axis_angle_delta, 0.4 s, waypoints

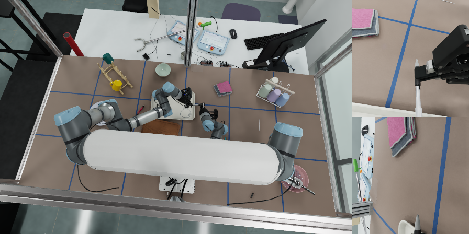R 545 -155 94, 78 12 -62, -61 -10 -79, 10. L 543 -67 103, -4 -59 -80, -97 -16 16, 9. Camera -146 8 1650, 35 2 -94, 8 -100 1

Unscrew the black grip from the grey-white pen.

right position: 0.1 -0.3 0.1; rotation: 0.44 -0.89 -0.15 0.2; gripper: 0.0
left position: -0.1 0.8 -0.1; rotation: 0.69 0.71 0.15 0.2; gripper: 0.0
